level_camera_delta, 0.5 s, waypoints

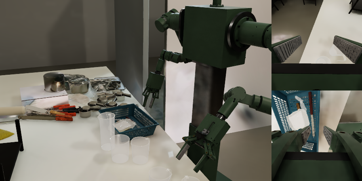R 76 723 1701, -28 95 -14, 85 32 42, 40. L 186 623 900, -62 68 -40, -53 1 85, 85. Base. Camera 862, 0 34 94, 100 0 0

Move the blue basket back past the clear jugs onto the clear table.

R479578497500501499502 L500500500500500500500 B500500500
